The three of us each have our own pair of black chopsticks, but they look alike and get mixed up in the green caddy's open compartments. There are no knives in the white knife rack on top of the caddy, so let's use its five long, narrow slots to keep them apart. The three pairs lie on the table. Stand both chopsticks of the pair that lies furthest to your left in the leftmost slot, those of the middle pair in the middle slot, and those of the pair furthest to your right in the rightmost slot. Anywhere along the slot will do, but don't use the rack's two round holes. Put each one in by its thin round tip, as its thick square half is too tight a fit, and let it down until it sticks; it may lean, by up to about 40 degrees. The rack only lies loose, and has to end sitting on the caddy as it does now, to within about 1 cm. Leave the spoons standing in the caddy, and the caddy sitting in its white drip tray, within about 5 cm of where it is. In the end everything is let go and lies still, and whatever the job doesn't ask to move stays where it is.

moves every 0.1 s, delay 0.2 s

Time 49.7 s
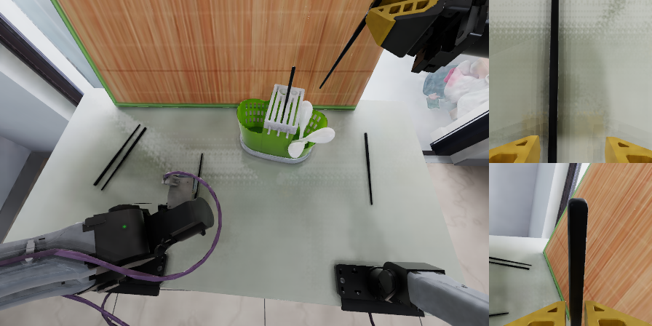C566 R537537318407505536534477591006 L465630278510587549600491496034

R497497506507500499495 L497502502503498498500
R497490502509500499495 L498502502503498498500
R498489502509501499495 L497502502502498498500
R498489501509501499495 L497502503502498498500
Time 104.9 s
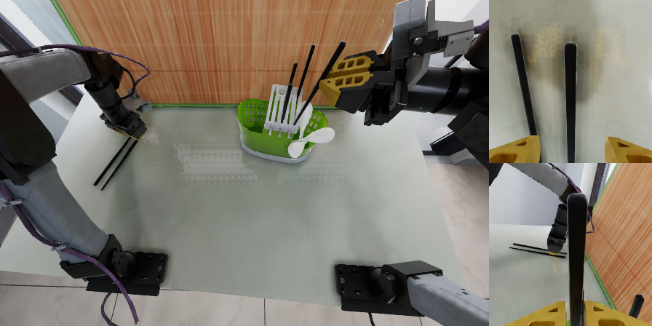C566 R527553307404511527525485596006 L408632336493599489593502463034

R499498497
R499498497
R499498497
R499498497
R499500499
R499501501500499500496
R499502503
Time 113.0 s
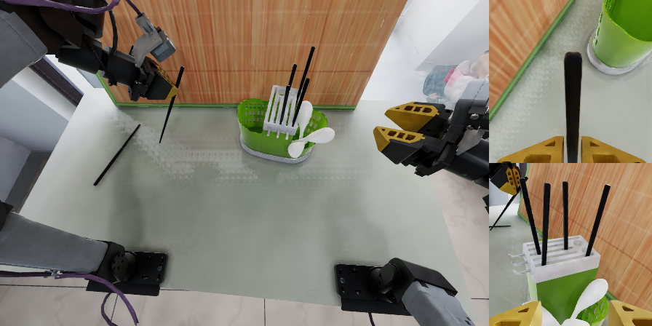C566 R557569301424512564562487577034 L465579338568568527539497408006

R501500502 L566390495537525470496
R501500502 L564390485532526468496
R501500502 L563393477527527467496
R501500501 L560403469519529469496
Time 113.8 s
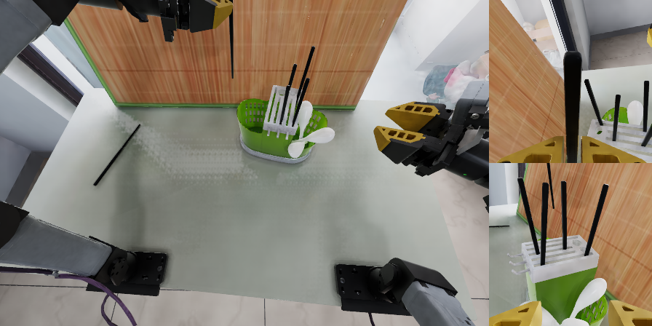C566 R557569301424512564563487577034 L501536331598519507502525403006

L528490486499516492496
L517495495502508495496
L511496500504503497496
L507490499506502497496
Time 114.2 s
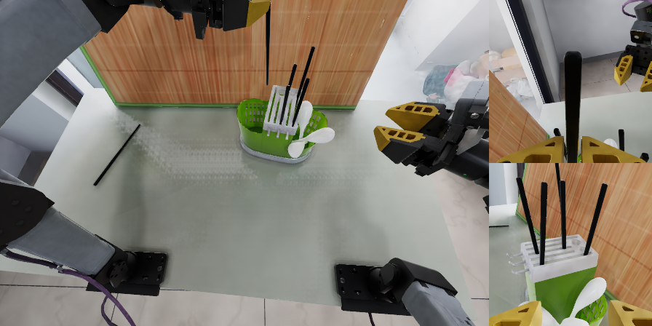C566 R557569301425512565563488576034 L511538329599513492489516402006

L505486497507502496496
L505485496507502496496
L505484496507502496496
L505484496507502496496
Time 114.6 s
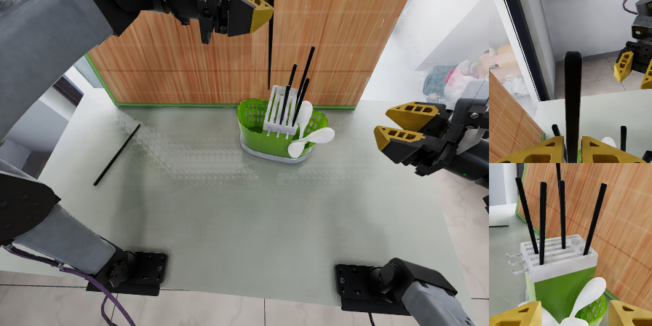C566 R557569301425512565563488576034 L512539329599513491489515402006

L505484496507502496496
L505484496507502496496
L505484496507502496496
L504485496507502496496
L502488498506501497496
L500493499503501498496
L500495499
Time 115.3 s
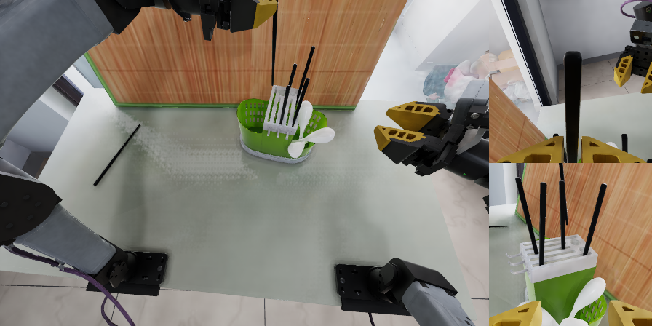C566 R557569301425512565563488576034 L513537329599512490488519403006

L500496499
L500496499
L500496499
L500496499
L500496499
L500497499
L500497499
L500498499
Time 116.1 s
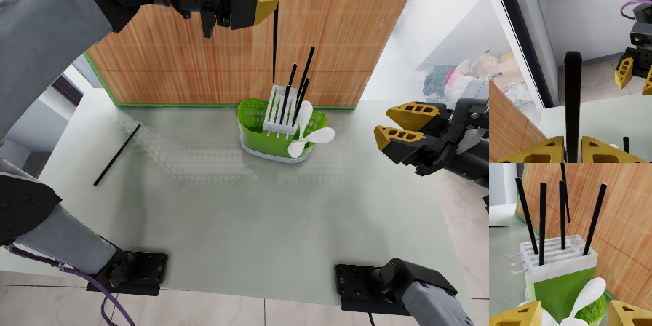C566 R557569301425512565563488576034 L513536329599511491488520403006

L500498499
L500498499
L500498499
L500498499
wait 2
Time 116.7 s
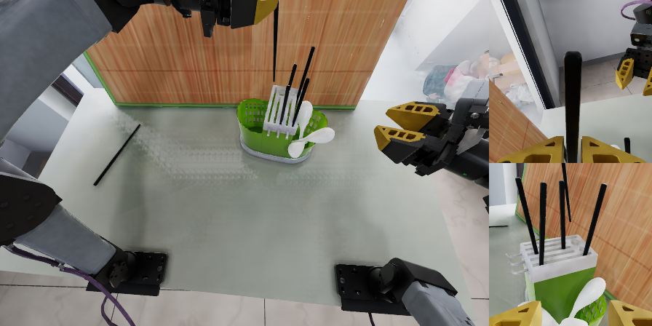C566 R557569301425512565563488576034 L513535329599511491488521403006

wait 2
L502506500499501500496
L505512500497501501496
L507518501495502502496
L507524502494502503496
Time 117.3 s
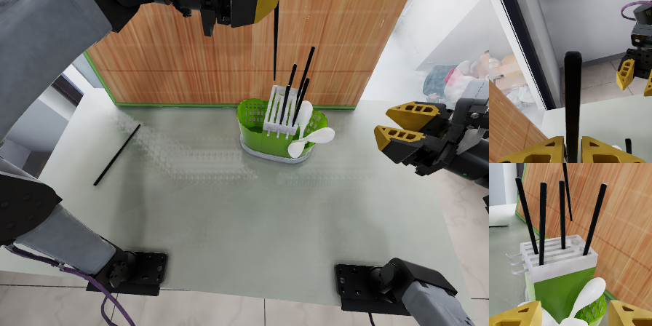C566 R557569301425512565563488576034 L513535329599511491488522403006

L506527505493501503496
L504526505493500503496
L503523504493500503496
L502521503494500503496
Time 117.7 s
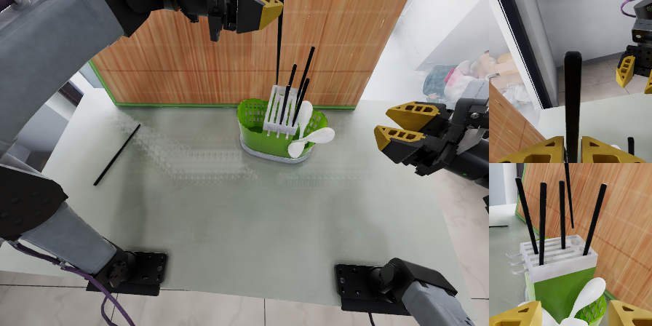C566 R557569301425512565563488576034 L515539330599512489487519403006

L502521503494500503496
L502520503495501503496
L503521503494501503496
L503521502494501503496
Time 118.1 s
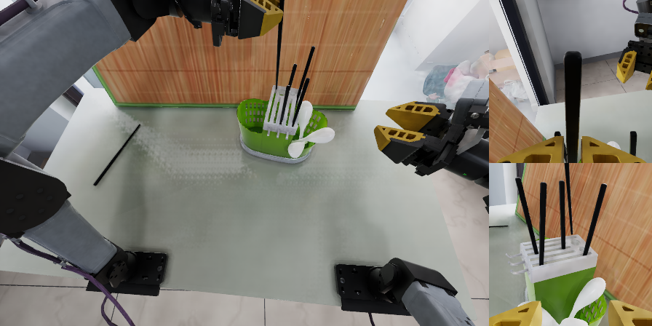C566 R557569301425512565563488576034 L516542331599512489487517402006

L502517500495501503496
L501516499496500503496
L501516500496500503496
L501516500496500503496
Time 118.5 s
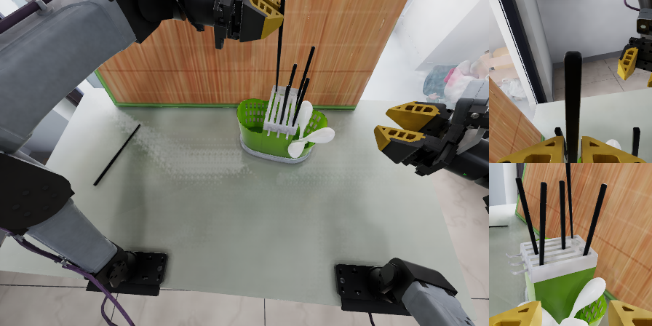C566 R557569301425512565563488576034 L516543331599512488486516402006

L501516499495500503496
L501516500496500503496
L501516500496500503496
L501516500495500503496
L501516500495500503496
L501516500495500503496
L501516500495500503496
L501516500496500503496
L501515500496500503496
L501515500496500503496
L501515500495500503496
L501515500495500503496
L501515500495500503496
L501515500496500503496
L501515500496500503496
L501515500496500503496
L501515500495500503496
L501515500495500503496
L501515500495500503496
L501515500495500503496
L501515500495500503496
L501514500495500503496
L501514500495500503496
L499510499496499502496
L497506499497499502496
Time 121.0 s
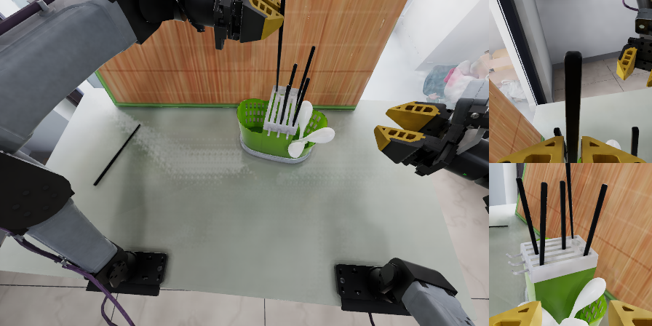C566 R557569301425512565563488576034 L516543331599512488486516402006

L496506499497498502496
L496506500496498503496
L497507501496498503496
L497508502496498503496
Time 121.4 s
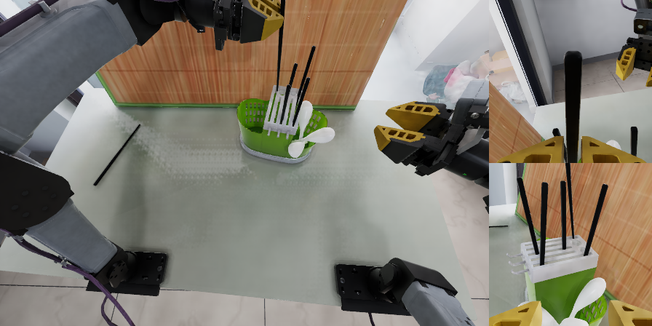C566 R557569301425512565563488576034 L516543331599511487485517403006

L497511504495498503496
L498514505494498504496
L499516506494498504496
L499519507493498504496
L500521508492498505496
L500523509492498505496
L500523509492498505496
L500523509492498505496
L500523509492497505496
L500523510492497505496
L500523510492497505496
L500523509492497505496
L500523510492497505496
L500523510492497505496
L499515505494497504496
L497506501496497503496
L495501499497497502496
L494497497498497502496
L494497497498497502496
L494497498498497502496
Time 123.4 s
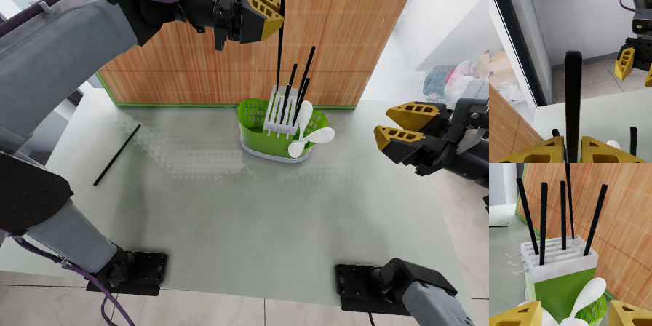C566 R557569301425512565563488576034 L516543331598511487485518403006

L494497498498497502496
L494497497498497502496
L495497497498497502496
L494497498497497502496
L494497498497497502496
L494497498498497502496
L495497498498497502496
L495497498497497502496
L495497498498497502496
L494497498498497502496
L494497498498497502496
L495497498497497502496
L495497498498497502496
L494497498498497502496
L494497498498497502496
L494497498498497502496
L494497498497497502496
L494497498498497502496
L495497498498497502496
L495497498498497502496
L495497498498497502496
L495497498498497502496
L495497498498497502496
L495498498498498502496
L496498499
L498493500
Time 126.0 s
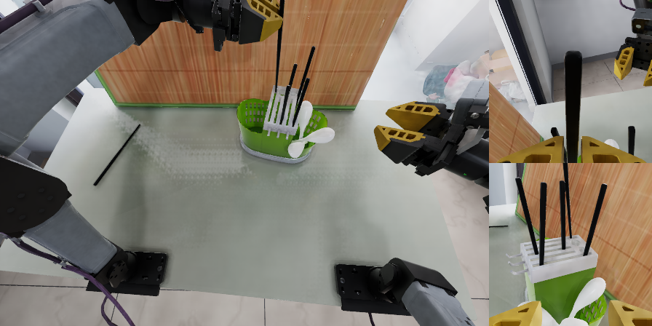C566 R557569301425512565563488576034 L515545330598514488486513402006

L499488500505500497496
L499487501506500496496
L499486501507500496496
L499485501507500496496
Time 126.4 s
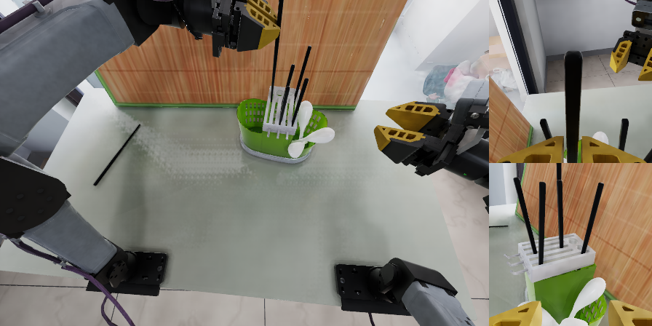C566 R557569301425512565563488576034 L515547330598516488486508401006

L500482500508500495496
L500482500508500495496
L501486504507500496496
L502488507507500496496
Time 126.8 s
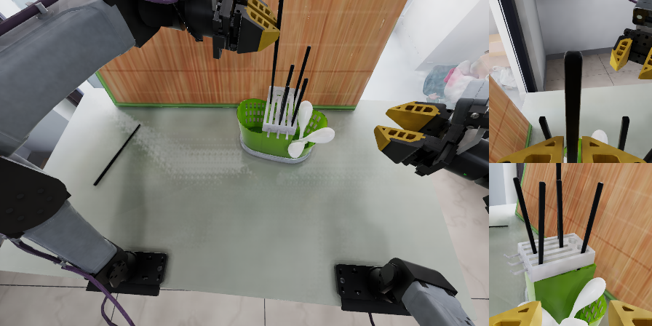C566 R557569301425512565563488576034 L515548330598517488487507401006

L503490511507500496496
L505492513507501496496
L505492513507501496496
L507492515507501496496
L506490514508501495496
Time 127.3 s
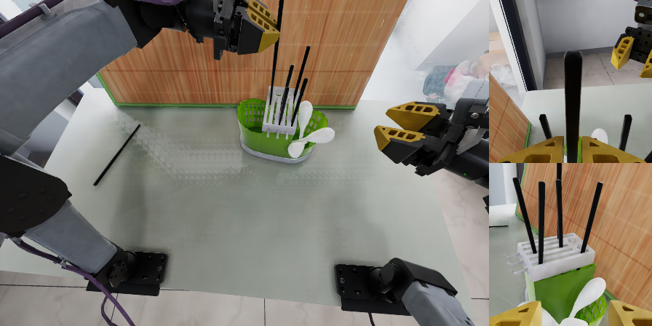C566 R557569301425512565563488576034 L516549331598517488487506401006

L506490513508501495496
L505489513508501495496
L506486514509501495496
L506485514509501494496
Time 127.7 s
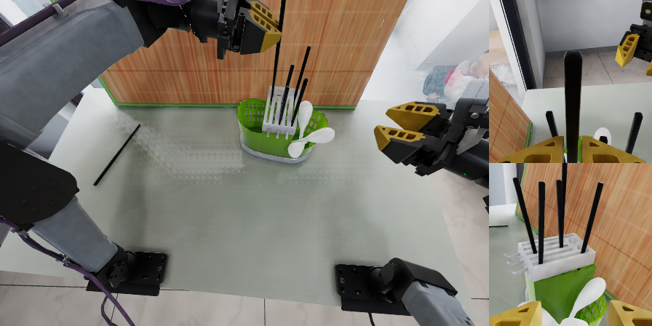C566 R557569301425512565563488576034 L516550333598517488487505401006

L506486513509501495496
L505488511509501495496
L504487510509501495496
L503487508508501495496
